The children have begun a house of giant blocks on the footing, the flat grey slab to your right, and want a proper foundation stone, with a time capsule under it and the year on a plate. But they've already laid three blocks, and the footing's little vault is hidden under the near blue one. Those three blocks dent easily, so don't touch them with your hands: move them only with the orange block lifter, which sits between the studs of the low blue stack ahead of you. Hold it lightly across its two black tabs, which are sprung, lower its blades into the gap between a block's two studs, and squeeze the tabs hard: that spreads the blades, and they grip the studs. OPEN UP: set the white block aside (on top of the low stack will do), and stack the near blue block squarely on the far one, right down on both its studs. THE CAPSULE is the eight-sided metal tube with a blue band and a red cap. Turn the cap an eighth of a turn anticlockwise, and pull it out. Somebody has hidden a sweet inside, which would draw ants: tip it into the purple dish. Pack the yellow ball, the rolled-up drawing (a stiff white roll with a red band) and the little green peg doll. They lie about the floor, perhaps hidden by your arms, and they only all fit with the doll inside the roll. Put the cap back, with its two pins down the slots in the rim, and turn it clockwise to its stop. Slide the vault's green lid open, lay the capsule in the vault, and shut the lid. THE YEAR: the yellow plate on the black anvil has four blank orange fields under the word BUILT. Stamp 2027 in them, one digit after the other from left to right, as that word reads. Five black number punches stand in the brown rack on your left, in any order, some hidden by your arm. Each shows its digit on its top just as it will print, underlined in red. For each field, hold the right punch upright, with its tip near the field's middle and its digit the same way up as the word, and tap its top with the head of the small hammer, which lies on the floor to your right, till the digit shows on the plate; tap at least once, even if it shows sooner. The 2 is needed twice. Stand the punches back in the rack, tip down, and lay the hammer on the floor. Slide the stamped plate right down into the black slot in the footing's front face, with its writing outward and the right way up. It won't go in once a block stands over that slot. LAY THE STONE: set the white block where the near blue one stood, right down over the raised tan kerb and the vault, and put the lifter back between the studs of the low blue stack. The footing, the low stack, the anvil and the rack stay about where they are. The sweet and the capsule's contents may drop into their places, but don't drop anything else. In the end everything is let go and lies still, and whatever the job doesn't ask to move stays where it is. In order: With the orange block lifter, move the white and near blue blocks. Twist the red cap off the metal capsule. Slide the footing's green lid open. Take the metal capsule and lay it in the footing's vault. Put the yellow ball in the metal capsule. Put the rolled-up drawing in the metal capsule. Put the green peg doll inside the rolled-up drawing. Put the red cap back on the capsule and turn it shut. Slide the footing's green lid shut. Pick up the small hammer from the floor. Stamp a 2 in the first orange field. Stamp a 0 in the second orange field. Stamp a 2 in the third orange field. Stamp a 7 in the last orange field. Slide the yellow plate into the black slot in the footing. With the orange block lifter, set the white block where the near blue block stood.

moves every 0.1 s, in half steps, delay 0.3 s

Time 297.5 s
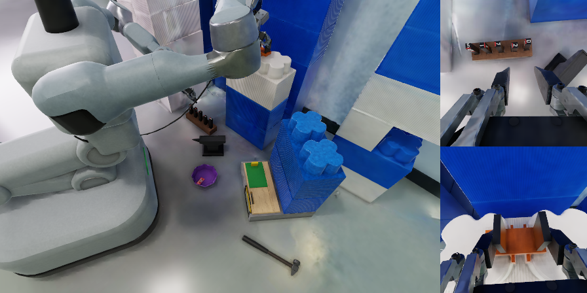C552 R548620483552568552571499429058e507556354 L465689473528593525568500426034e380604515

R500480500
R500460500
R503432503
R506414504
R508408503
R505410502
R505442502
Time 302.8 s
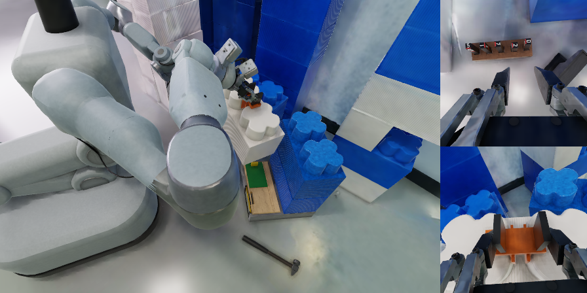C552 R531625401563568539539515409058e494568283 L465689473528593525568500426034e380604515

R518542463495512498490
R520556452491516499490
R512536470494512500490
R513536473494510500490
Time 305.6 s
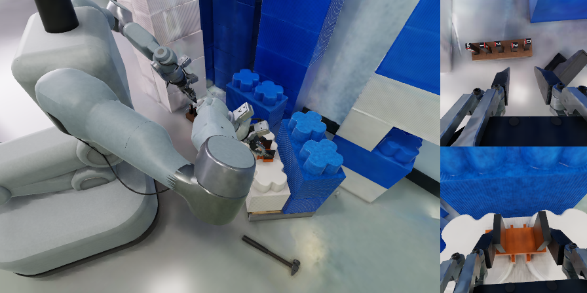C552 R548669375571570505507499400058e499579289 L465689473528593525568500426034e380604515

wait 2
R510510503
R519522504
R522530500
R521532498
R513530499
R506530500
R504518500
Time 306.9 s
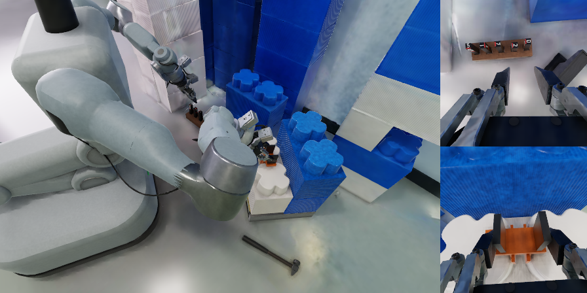C552 R552678376571570505508499400058e500583292 L465689473528593525568500426034e380604515

R502510499
R503512501
R503514501
R502512499
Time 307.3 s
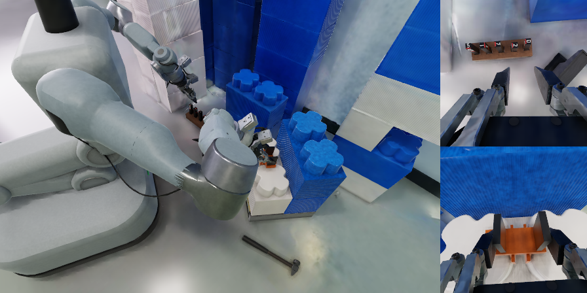C552 R552681376571570505508499400058e500584293 L465689473528593525568500426034e380604515

R502510499
R500508500
R498508501
R498508501
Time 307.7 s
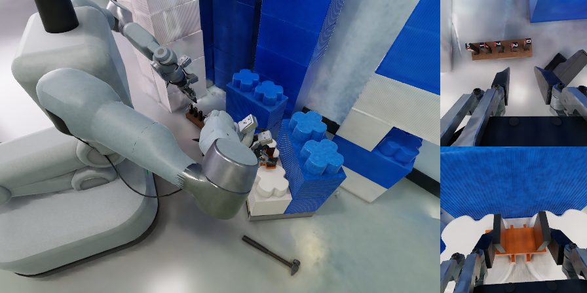C552 R553682376572569505507500400058e500585293 L465689473528593525568500426034e380604515

R500508500
R498508501
R498508501
R498508501
R498508501
R498508501
R498508501
R498508501
R498508501
R498508501500500500515
R498508501500500500515
R498508501500500500512
R497504499
R497504499
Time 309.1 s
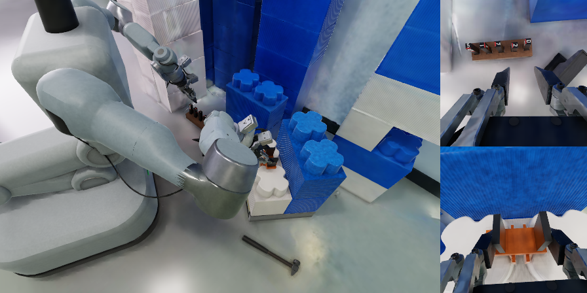C552 R553682376572569505507500400064e500585294 L465689473528593525568500426034e380604515

R497504497
R497504497
R495504498
R497504499
R497504497
R497504497
R497504497
R497504497
R497504497
R497504499
R498504501
R498502501
hold
hold
R497502499
R497502499
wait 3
R498502501498500501495
R498502501498500501495
R498502501500500500495
R500502500500500500508
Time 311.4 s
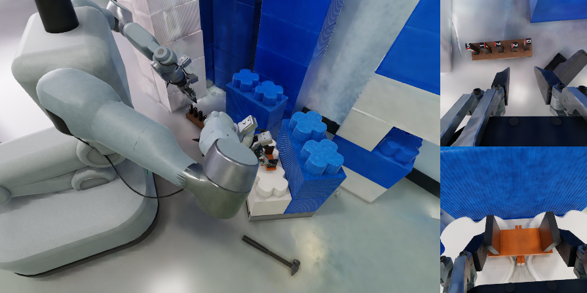C552 R553683376572569505507500400073e501585294 L465689473528593525568500426034e380604515

R500502500
R500502500
R498502501
R498502501
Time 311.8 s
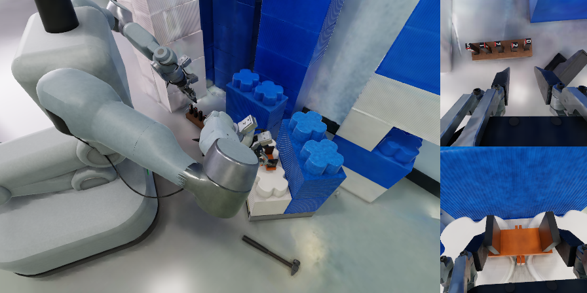C552 R553683376572569505507500400073e501585294 L465689473528593525568500426034e380604515

R500502500
R500454500
R498406501
R504388537503492497500
R499404571503486497500e505476507
R493422593502482499500e518488530
R491428604502480499500
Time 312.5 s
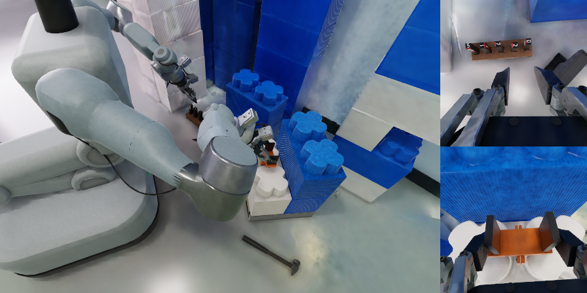C552 R552673376572570505508499400073e500581292 L465689473528593525568500426034e380604515

R493442593503482497500
R497454576503486497500
R497464565499486498500
R501470547501490497500
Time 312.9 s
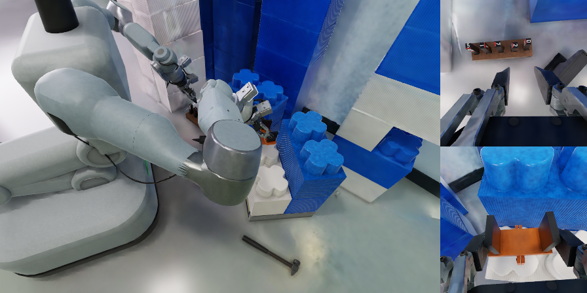C552 R550659394570570514521499402073e503577297 L465689473528593525568500426034e380604515

R501472549501492497500
R497474559500490500500
R496466574501486497500
R501474549501490497500
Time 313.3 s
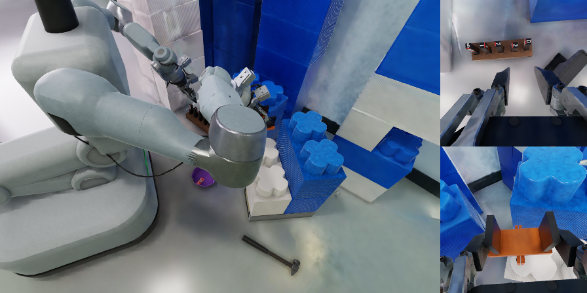C552 R548653405569569520529499404073e506575304 L465689473528593525568500426034e380604515

R499478548501490497500
R498476561502488499500
R494472575502486499500
R501478549501492497500
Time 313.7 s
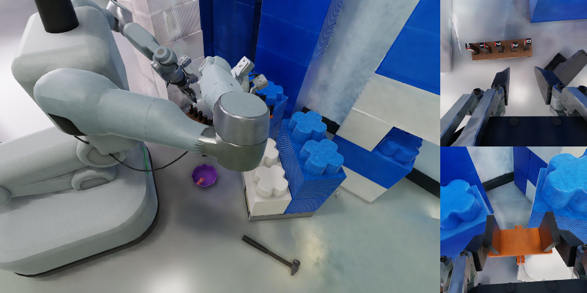C552 R547649417567569526537499407073e508573311 L465689473528593525568500426034e380604515

R501482549501492497500
R498482563501488497500
R495476577502486499500
R500482549502492499500
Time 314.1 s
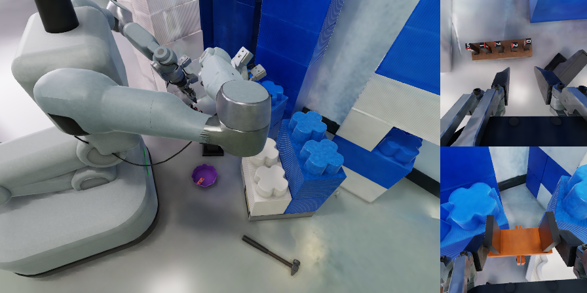C552 R546646428565569531544499410073e510572318 L465689473528593525568500426034e380604515

R501484549501490497500
R498488563501488497500
R495486577501486497500e504518545
R500488549501490497500e502518527
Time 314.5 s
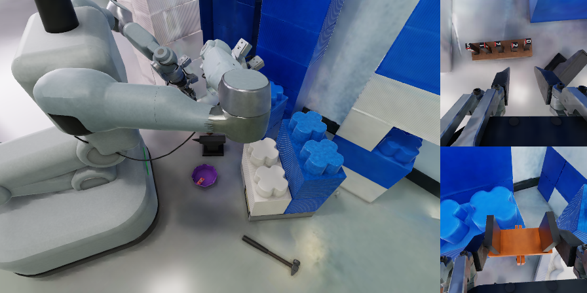C552 R544644440562569537551500414073e511572325 L465689473528593525568500426034e380604515

R497496548503492501500
R496498563500488500500
R494496573500486500500
R501496549501492497500e499516530
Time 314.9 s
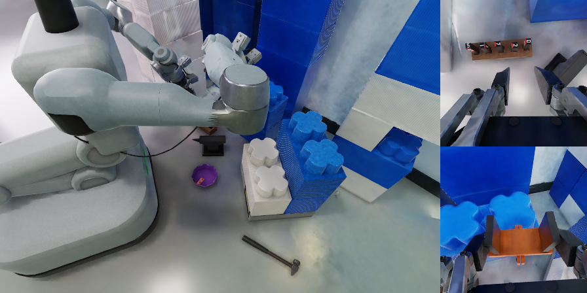C552 R543643452559568543559500419073e511573332 L465689473528593525568500426034e380604515

R504496539501494497500e499522524
R498502539500494500500
R498498539502494499500
R501496532502494499500
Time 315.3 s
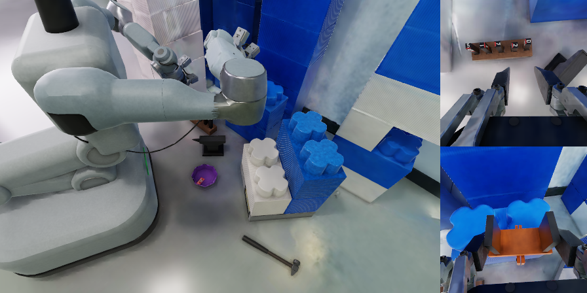C552 R541643463556568547565499424073e511575339 L465689473528593525568500426034e380604515

R502498523
R503498518500498500500
R500498517500496500500
R502496516e498516507
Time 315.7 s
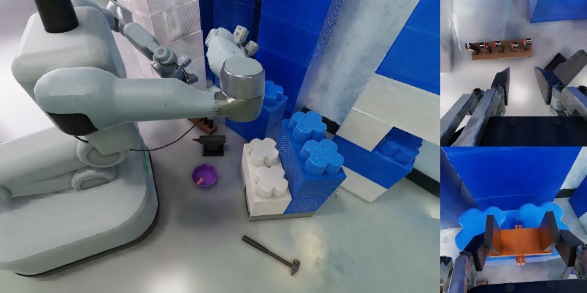C552 R540643470553568550569500427073e511577343 L465689473528593525568500426034e380604515

R502496516501498497500e498518507
R500498517
R501496513500498500500
R503494507
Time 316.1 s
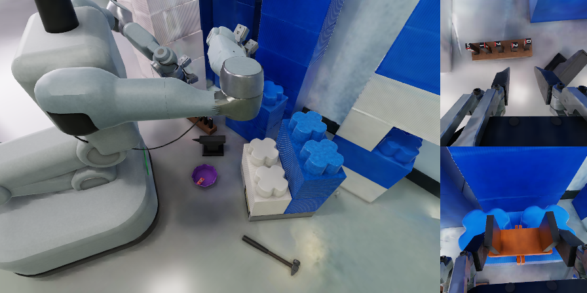C552 R540644473552568551570500429073e511578345 L465689473528593525568500426034e380604515

R505494502
R503494501
R503494501
R503494501
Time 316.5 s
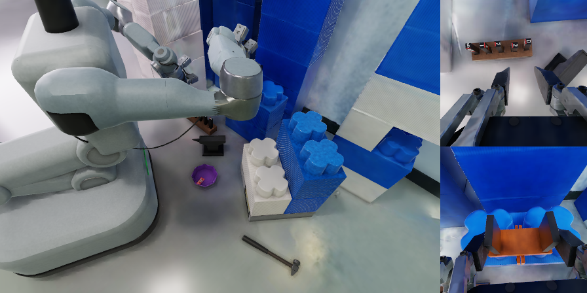C552 R540644475551569551571500430073e511579347 L465689473528593525568500426034e380604515

R503494501
R503494501
R501494502
R501496502
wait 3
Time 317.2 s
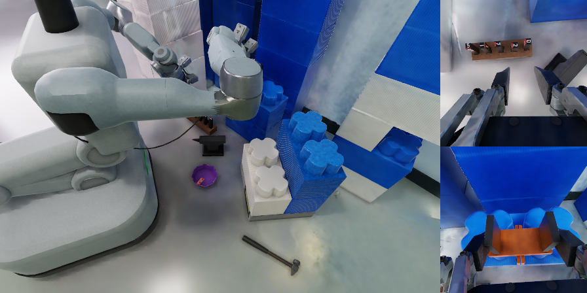C552 R540644475552568552571500430073e511579347 L465689473528593525568500426034e380604515

R516518515503500497500
R532536526504500494500
R523540515
R519536510
R518532514501502497500e494534513
R516536513e492540514
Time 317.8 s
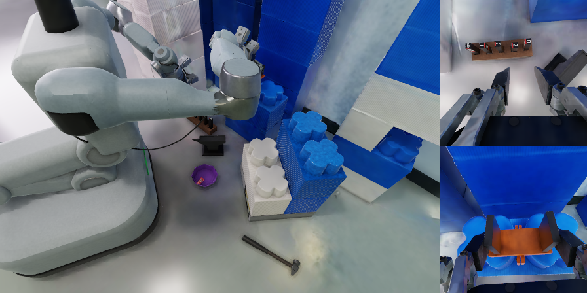C552 R543647478553566553571499430073e510581349 L465689473528593525568500426034e380604515

R507528506
R504518505
R506518504
R504520505
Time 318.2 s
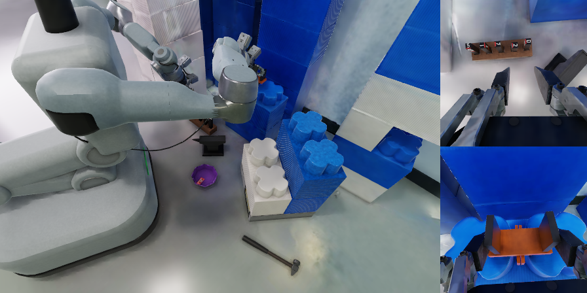C552 R546653481554565553571498429073e509587352 L465689473528593525568500426034e380604515

R503520503
R503518503e496524500
R501518502e496526500
R499518503
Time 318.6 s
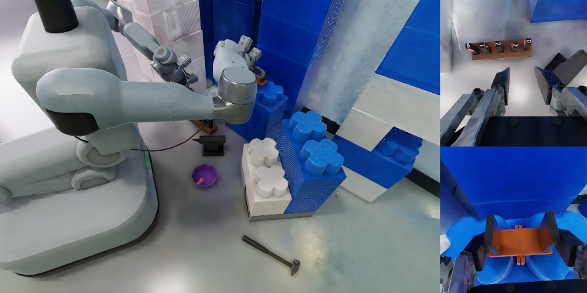C552 R547656482554565553571499429073e508589353 L465689473528593525568500426034e380604515

R501510502
R500508500
R499506498
R499506498
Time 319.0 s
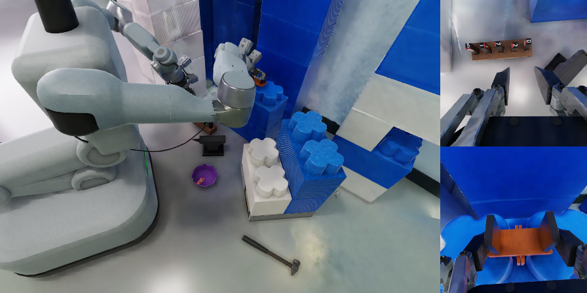C552 R548658482554565553571499429073e508592353 L465689473528593525568500426034e380604515

R497506499
R497506499
R499506498
R499506498
R497506499
R497506499
R499506498
R499506498
R497506499
R500502500500500500525
R501498502500500500525
R501498502500500500517
R500500500500500500505
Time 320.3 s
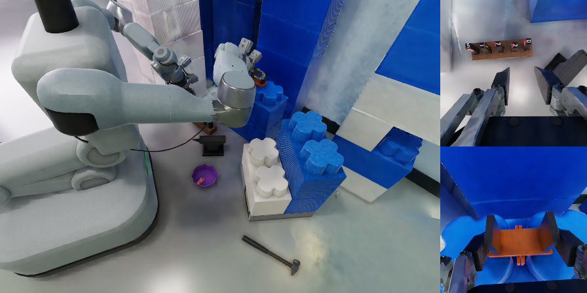C552 R548658482554565553571499429076e508592353 L465689473528593525568500426034e380604515

hold
hold
hold
hold
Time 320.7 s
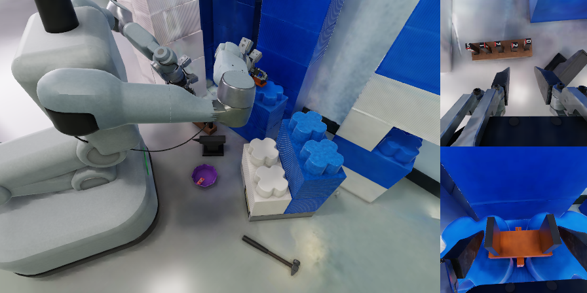C552 R548658483555565553571499429097e508591352 L465689473528593525568500426034e380604515

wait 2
R480478480
R459454460
R449434457
R445434461e507494452
R444436459e504498455
R443438458
R463460476
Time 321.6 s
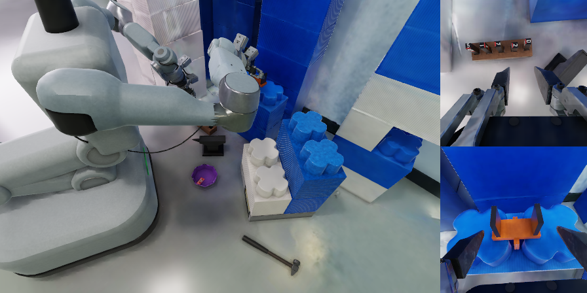C552 R542649474555565552570498429097e510589346 L465689473528593525568500426034e380604515

R487482494
R498498501
hold
hold
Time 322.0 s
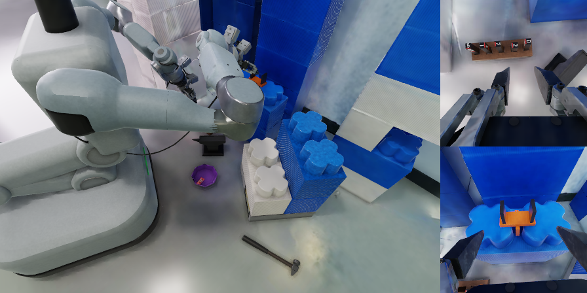C552 R533640468554565553571499429097e510588339 L465689473528593525568500426034e380604515

hold
hold
hold
hold
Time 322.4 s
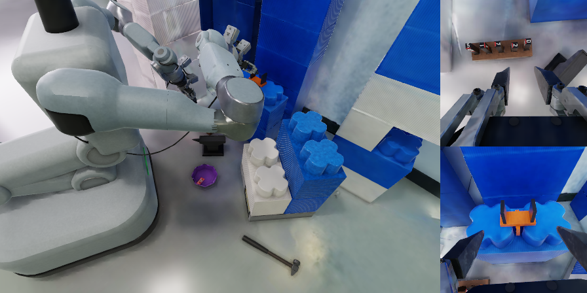C552 R533640468554565553571499429097e510587339 L465689473528593525568500426034e380604515

hold
hold
hold
hold
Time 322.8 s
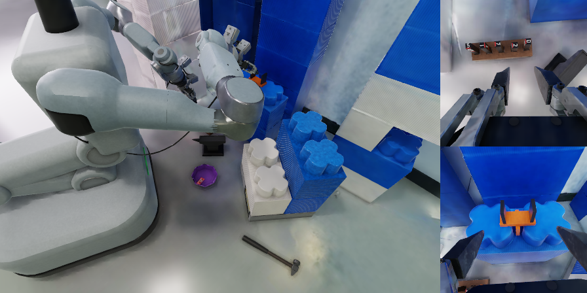C552 R533640468554565553571499429097e510588339 L465689473528593525568500426034e380604515

hold
hold
hold
hold
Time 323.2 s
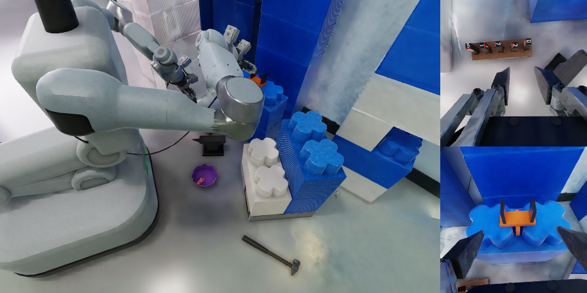C552 R533640468555565553571499429097e510588339 L465689473528593525568500426034e380604515

done
